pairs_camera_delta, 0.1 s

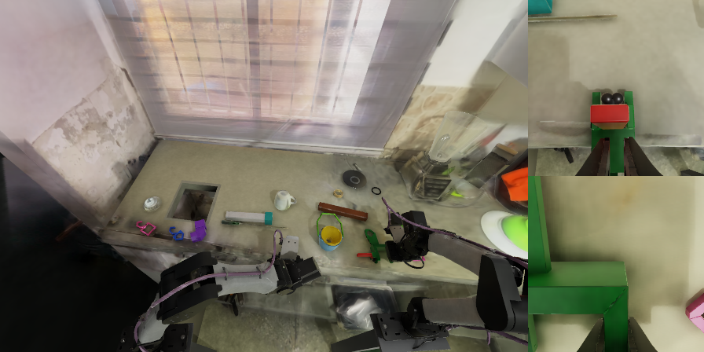R 479 298 860, 0 50 87, 100 -1 0, 9. L 81 288 825, 10 -8 99, 99 11 -9, 7. Camera 875, 0 -64 -77

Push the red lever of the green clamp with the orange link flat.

R: position x=+0 y=+0 z=+0 grip=-9 | L: position x=+3 y=-19 z=+11 rotation rx=-0.1 ry=+0.1 rz=-0.2 grip=+1
